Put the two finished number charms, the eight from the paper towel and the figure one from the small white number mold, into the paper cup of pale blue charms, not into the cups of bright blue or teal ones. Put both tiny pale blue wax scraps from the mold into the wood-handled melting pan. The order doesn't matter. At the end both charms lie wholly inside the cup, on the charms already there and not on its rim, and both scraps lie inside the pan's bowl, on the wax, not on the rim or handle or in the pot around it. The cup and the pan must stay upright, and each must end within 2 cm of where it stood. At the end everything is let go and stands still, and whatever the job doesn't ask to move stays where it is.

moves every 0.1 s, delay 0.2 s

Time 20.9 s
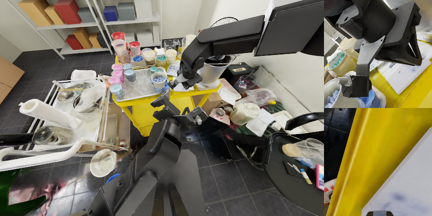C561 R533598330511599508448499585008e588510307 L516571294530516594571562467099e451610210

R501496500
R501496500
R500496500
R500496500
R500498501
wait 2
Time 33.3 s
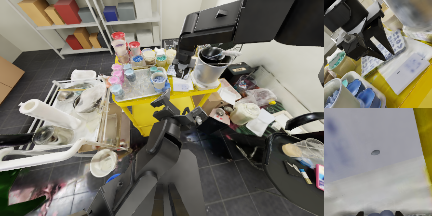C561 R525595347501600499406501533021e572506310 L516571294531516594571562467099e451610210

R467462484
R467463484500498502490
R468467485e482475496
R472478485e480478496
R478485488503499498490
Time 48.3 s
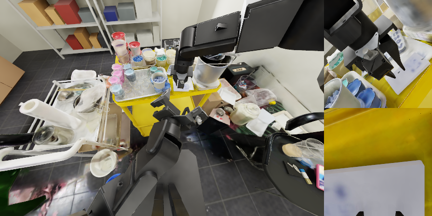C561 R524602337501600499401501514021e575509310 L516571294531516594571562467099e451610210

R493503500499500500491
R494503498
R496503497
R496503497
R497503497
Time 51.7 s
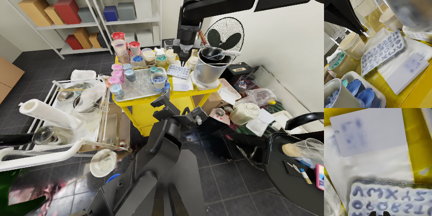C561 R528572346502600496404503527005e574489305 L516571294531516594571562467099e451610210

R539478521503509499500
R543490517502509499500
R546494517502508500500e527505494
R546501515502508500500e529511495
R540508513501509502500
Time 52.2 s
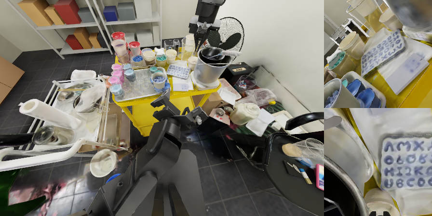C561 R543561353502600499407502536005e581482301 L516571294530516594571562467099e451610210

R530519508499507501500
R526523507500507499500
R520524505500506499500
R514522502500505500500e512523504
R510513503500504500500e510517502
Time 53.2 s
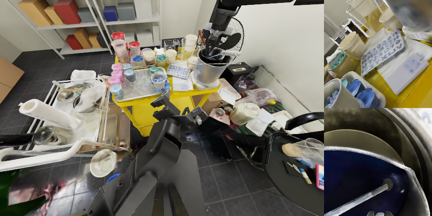C561 R554569356499600499411500546013e591491301 L516571294531516594571562467099e451610210

R507504502
R505503501
R503502501
R502500501
hold
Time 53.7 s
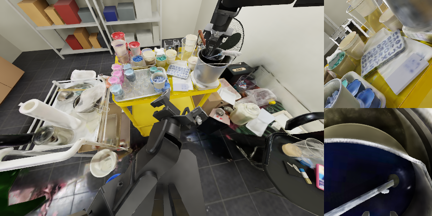C561 R556570357500600500412500547013e591491301 L516571294531516594571562467099e451610210

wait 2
R497493499500498500500
R493485499500497499500
R488479499500496498500
R483475499501494498500
R473481498501492497500
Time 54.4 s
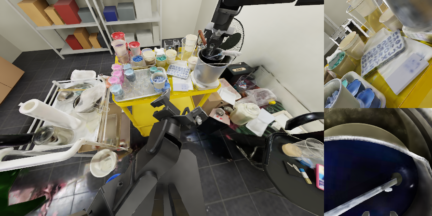C561 R556567357500600498411501546013e590489301 L516571294531516594571562467099e451610210

R470489496500492496500
R463496495499490496540
R458499495499490496540
R459502495499490496537
R461505495499491497517
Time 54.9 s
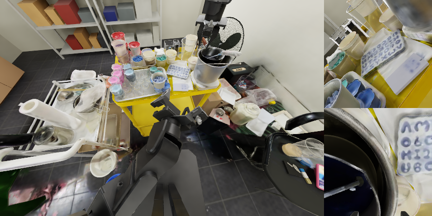C561 R542563355504600498407505536048e581486303 L516571294531516594571562467099e451610210

R471511496499493497507e478510509
R476518496499493498500e483515509
R476531491497492500500
R476537490497491499500
R479540487497490499500
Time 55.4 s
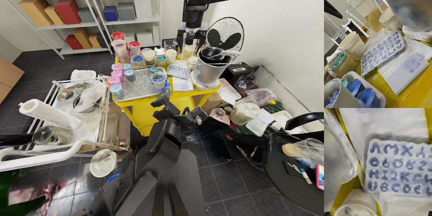C561 R530569354509600498403509523064e570490306 L516571294531516594571562467099e451610210

R482542487497490499500
R488538484498491499500
R489537481499491499500
R493532476498490500500
R497528474497490501500
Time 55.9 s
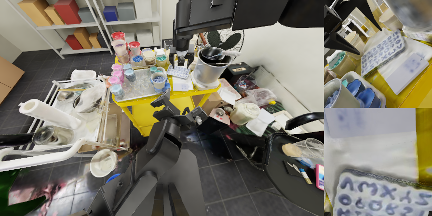C561 R525588350511599498401511511064e568501310 L516571294531516594571562467099e451610210

R503520472498491502500e522517499
R508516470499491502500e528515497
R507511466499491505500
R506504468500489505500
R506498474499491505500
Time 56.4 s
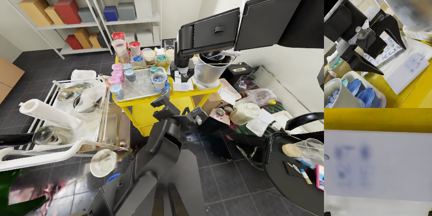C561 R528598339508600500400508498064e576508310 L516571294531516594571562467099e451610210

R507496480500492504500
R502496489500495503500
R499497492499497502500
R495496496
R496496496
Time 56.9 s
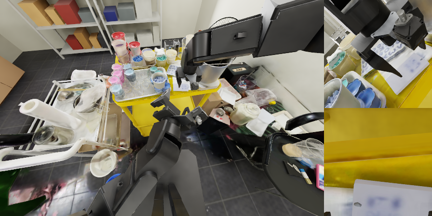C561 R532599333503600500401503490064e586509308 L516571294531516594571562467099e451610210

R496496496
R496496496
R497496498
R498497499
R499499500
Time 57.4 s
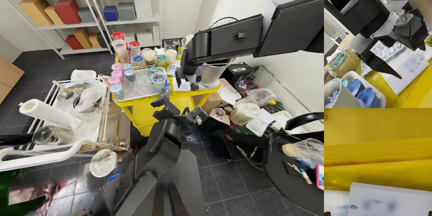C561 R531598332502600500401502488064e586509307 L516571294531516594571562467099e451610210

R499499500
hold
R500502500
R500504500
R500505499
R500506499
R500506499
R500507499
R500508498
R501508498
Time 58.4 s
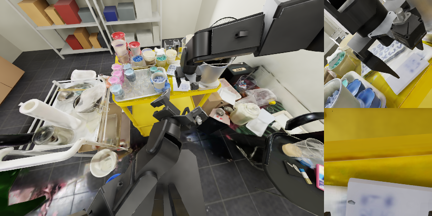C561 R531598332502600500401502488064e586509307 L516571294531516594571562467099e451610210

R501509499
R501510499
R501511499
R501511499
R501510500
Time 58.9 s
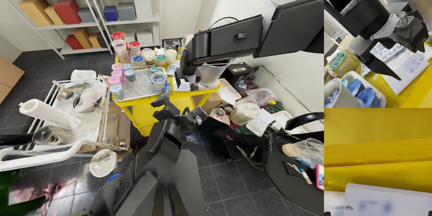C561 R530600332501600500401501488064e586510308 L516571294531516594571562467099e451610210

R502510501
R502509502
R503507502
R503506502
R503506502
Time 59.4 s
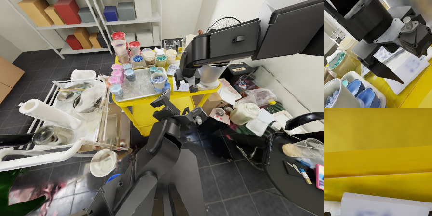C561 R530601331501600500401501487064e586511308 L516571294531516594571562467099e451610210

R503506502
R502506502
R502505501
R501504501
R501503501
R501503500
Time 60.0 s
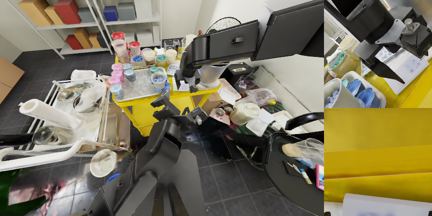C561 R531601332501600500401501488064e586512308 L516571294531516594571562467099e451610210

R501503500
R501503499
R501503499
R501503499
R501503499
R501503499
R501503499
R498503499500500499489
R494503499500500499489
R493503499500500499482
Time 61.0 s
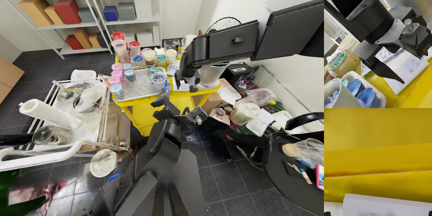C561 R530602332501600500401501488060e585512308 L516571294531516594571562467099e451610210

R494503499499501500489
R494502499499501500483
R494502499499501500490
R494502498499501500483
R494502498499501500489
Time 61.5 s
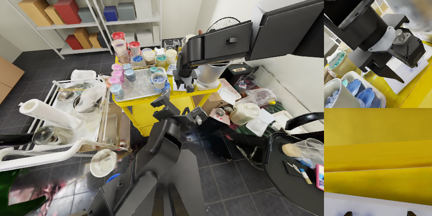C561 R527602332502600501401502487029e582512309 L516571294531516594571562467099e451610210

R493502497499501500484
R493502497499501500491
R495502497499501501493
R497502497
R499502497
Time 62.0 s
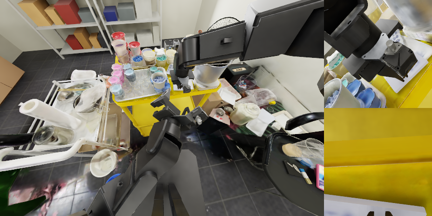C561 R524602332503600502401503487005e579513310 L516571294531516594571562467099e451610210

R499502496
R499502496
R499502496
R499497496
R499493496
R499487497
R498481497
R497482498
R496485500
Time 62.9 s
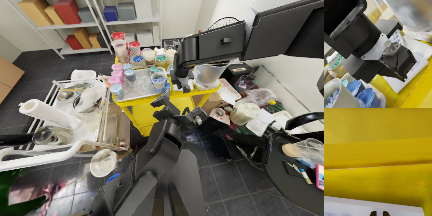C561 R524601331503600500401503488004e579512310 L516571294531516594571562467099e451610210

R496490497
R496491496
R496491496
R496491496
R497492499
R499495499
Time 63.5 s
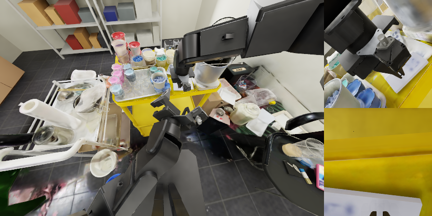C561 R523598331503600501401503488004e579511309 L516571294531516594571562467099e451610210

R500498499
hold
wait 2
R498491503500502498500
R495483506500504497500
R493472513501505497500
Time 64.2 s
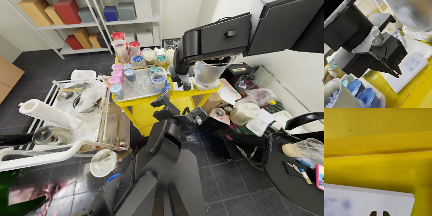C561 R524597331503600499401503489004e579508309 L516571294531516594571562467099e451610210

R493468516501507498500
R503466521503509499500
R510467522503510500500
R517466522502511501500
R525464525502513501500
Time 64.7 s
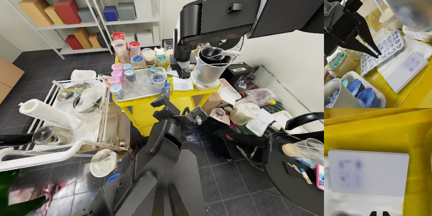C561 R524582335507600499400507499004e578498307 L516571294531516594571562467099e451610210

R531463528502515502500
R531464527502514502500
R534473525502514501500e510478488
R536480524502513501500e509483490
R540489525502513500500
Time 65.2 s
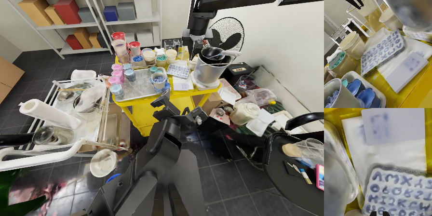C561 R536564346502600499402503521004e585488302 L516571294531516594571562467099e451610210

R542496524501513500500
R541503522501513500500
R540505522502512500500
R532512517501510500500
R527521512500510499500
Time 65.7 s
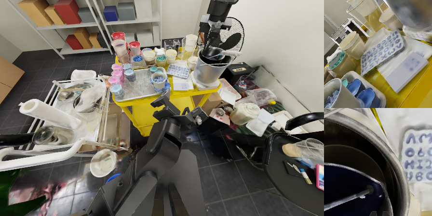C561 R551561354499600500407500537004e590486300 L516571294531516594571562467099e451610210

R516526505499508499500
R510525502499506500500
R504514502499503501500
R504507502
R504503503500502500510
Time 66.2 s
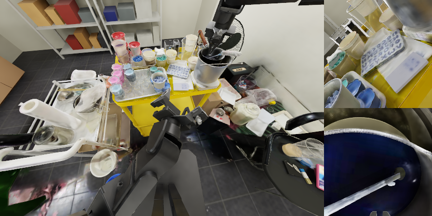C561 R557569357500600500411500545004e593491300 L516571294531516594571562467099e451610210

R504503502500502500510
R503503502500502500506
R503504502
R502504501
R501503501
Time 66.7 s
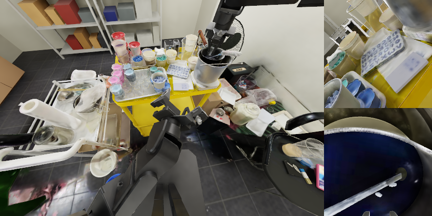C561 R558569357500600500411500546013e593491301 L516571294531516594571562467099e451610210

hold
hold
hold
hold
R500492500
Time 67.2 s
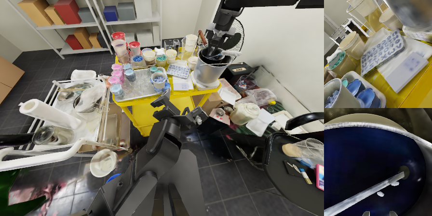C561 R558570357500600500412500547013e593491300 L516571294531516594571562467099e451610210

R499483500
R499466500
R499453500
R495449497503499498527
R490453493502498498527
R488465491501497498515
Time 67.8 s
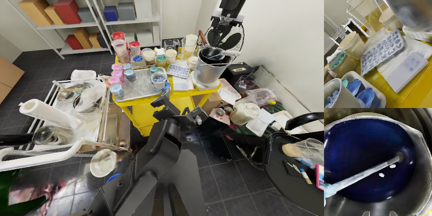C561 R559555357498600499413499550024e593484298 L516571294531516594571562467099e451610210

R490474492501497498500
R494488494
R497496496
R497499497
R497499496
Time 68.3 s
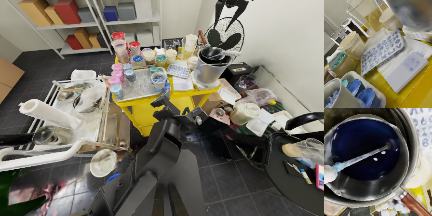C561 R556544355498600500413499549039e591476294 L516571294531516594571562467099e451610210

R497499497
R497499497
R497498498
R498498499
hold
hold
